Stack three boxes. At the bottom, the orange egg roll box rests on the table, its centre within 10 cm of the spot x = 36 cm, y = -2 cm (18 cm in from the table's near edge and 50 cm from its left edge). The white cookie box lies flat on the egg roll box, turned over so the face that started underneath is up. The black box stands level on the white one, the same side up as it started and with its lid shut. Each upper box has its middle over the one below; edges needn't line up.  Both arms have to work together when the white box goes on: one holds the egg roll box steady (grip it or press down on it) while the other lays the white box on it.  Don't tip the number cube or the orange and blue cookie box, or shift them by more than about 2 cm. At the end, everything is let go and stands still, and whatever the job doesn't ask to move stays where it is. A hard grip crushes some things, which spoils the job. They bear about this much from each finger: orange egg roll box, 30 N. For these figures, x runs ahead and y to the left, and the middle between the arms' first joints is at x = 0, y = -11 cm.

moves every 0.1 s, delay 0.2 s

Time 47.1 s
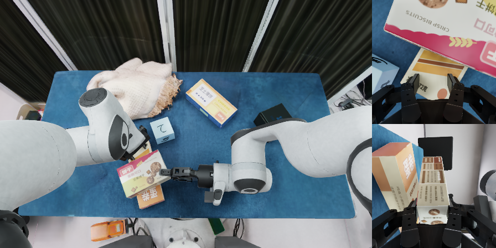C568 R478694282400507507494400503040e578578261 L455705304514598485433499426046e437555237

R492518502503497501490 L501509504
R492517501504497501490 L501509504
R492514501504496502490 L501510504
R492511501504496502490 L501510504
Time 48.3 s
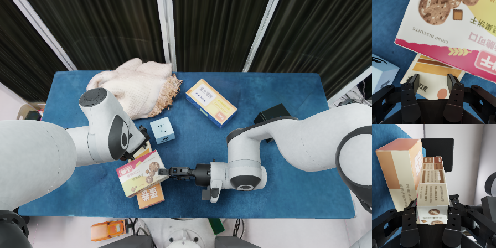C568 R476699284400504505496400500040e579585266 L455705304514598485433499426046e437555237

R502502498 L501509504
R502502498 L501510504
R502502498 L501510504
R502502498499500499540 L501509504
R502502498499500499540 L501509504
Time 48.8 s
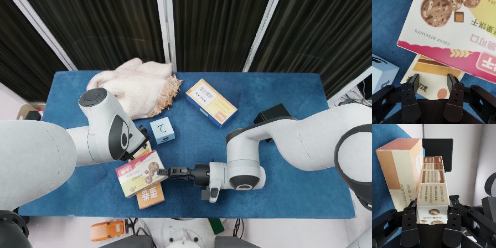C568 R476699284400504505496400499040e580586267 L455705304514598485433499426046e437555237

R502502498499500499540 L501509504
R501499499499500500537 L501510504
R500495500499500501525 L501509504
R499494500500500501512 L501509504
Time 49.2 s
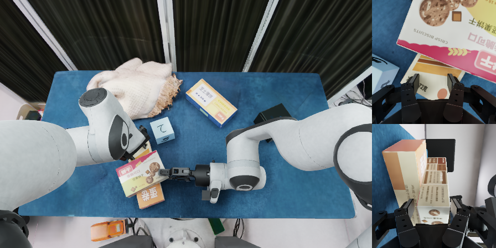C568 R476701283400506505494400500073e580586267 L455705304514598485433499426046e437555237

R500496500 L501509504
R500496500 L501510504
R500496500 L501509504
R500496500 L501510504
R500496500 L501510504
R500496500 L501510504
R500496500 L501509504
R511495500 L501509504
R521495500 L501510504
R535492499 L501497504
R546490499 L501484504
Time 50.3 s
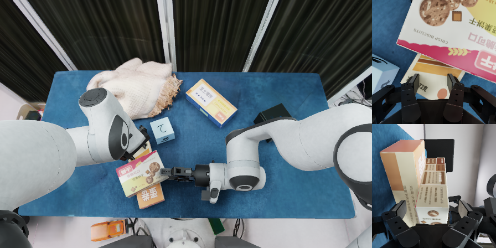C568 R477700283400505504495400500085e580585266 L455705304514598485433499426046e437555237

R541469499504498499500 L500462508501502499500
R532449498508494497500 L499441512501503499500
R526441500513490495500 L505433513502507499505
R525442501515488492500 L509433512503510500505
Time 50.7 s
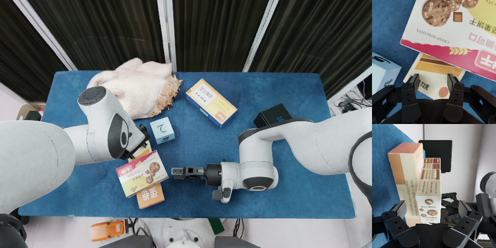C568 R488692284400503503497400496085e581576258 L456698306515598486431500427046e436554232

R532458506517487490466 L521451507504514500505
R539473511518487491466 L532469503505519500500
R535486512514490493467 L531485499504518500500
R537494518513491496483 L534493498503519500500
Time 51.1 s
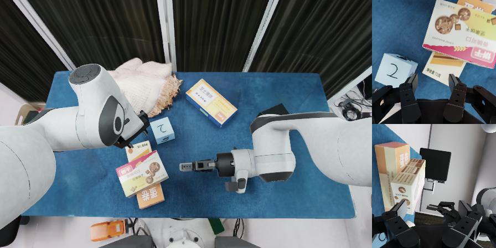C568 R495680285401511491491402480068e576565247 L460684310515598489425504434051e436551225

R539498523514491497500 L535494501504520501500
R535500523513491498500 L531494504505518501500
R538499526515491499500 L534494507506519500500
R539500527516490499500 L537495508506521500500
